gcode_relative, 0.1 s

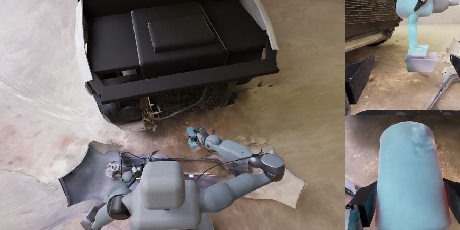R 509 -201 382, 56 30 -77, 47 -88 0, 68. L 374 58 320, 56 -83 5, -83 -56 -2, 89. Camera -91 -42 1652, 53 0 -85, -4 -100 -2

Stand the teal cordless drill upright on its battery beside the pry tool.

T1 G91 G1 X5.6 Y-13.5 Z-3.2 A0.2 B-0.2 C-1.6 S27.3
T2 G91 G1 X0.6 Y0.5 Z0.0 A0.0 B0.0 C0.0 S89.9
